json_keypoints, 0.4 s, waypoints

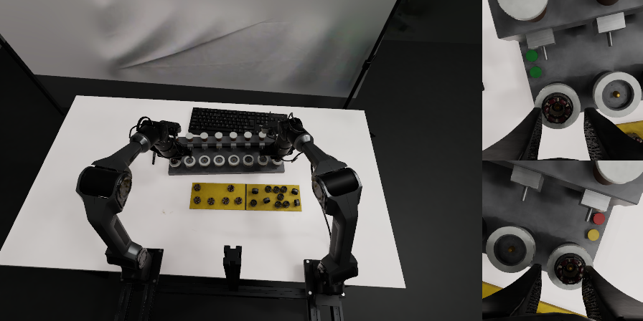R 416 -141 103, 18 6 -98, 36 -93 0, 34. L 379 251 104, 19 -1 -98, -12 -99 -1, 33. Camera -131 -20 983, 50 1 -86, 6 -100 2
{"right": {"points": [395.3, -148.9, 220.9, 406.6, -116.3, 102.9, 426.1, -166.4, 103.2]}, "left": {"points": [355.9, 252.0, 222.2, 375.2, 224.0, 104.0, 381.8, 277.1, 104.6]}}

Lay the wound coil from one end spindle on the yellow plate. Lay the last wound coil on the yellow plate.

{"right": {"points": [399.4, -155.6, 222.0, 410.5, -123.7, 103.9, 428.4, -173.3, 104.0]}, "left": {"points": [360.2, 256.9, 221.7, 377.8, 228.9, 103.3, 384.6, 281.4, 103.8]}}
